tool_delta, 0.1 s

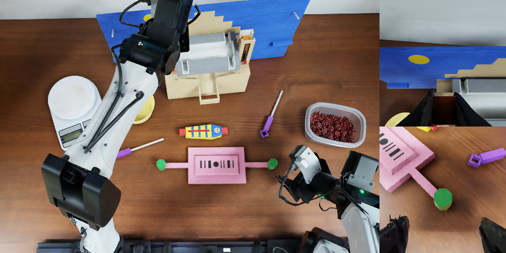R 252 833 182, -51 70 50, 70 0 71, 64. L -66 617 472, -9 65 76, 99 0 11, 22. Camera 895, -1 94 35, 100 1 0

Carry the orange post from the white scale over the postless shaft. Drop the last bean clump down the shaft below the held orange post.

R500500500500500500501 L494498506500500500478
